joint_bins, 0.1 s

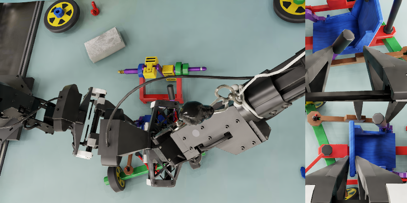R joints 23 8 21 -31 38 39, -113 -24 117, 14 52 -84, 99 0 17, 6. L joints -16 3 51 149 23 -158, -77 51 89, -4 -84 -55, -100 6 -1, 35. Camera -244 -205 707, 34 29 -89, 10 -96 -27

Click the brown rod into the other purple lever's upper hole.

128 128 128 128 128 128 8 128 128 128 128 128 128 130
